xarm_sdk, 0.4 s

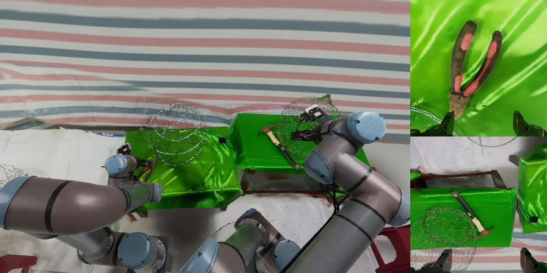R 374 -333 415, 49 0 -87, 1 100 0, 88. L 430 379 50, 50 -4 -86, 6 100 -1, 78. Camera -88 26 1076, 56 2 -83, 5 -100 1
right.set_servo_cartesian([374.5, -332.9, 414.9, 179.8, 29.2, 179.3])
right.set_gripper_position(850)
left.set_servo_cartesian([430.2, 378.8, 49.6, -179.6, 30.2, 176.6])
left.set_gripper_position(752)

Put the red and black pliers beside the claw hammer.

left.set_servo_cartesian([418.1, 372.7, 48.9, -180.7, 24.1, 170.6])
left.set_gripper_position(801)
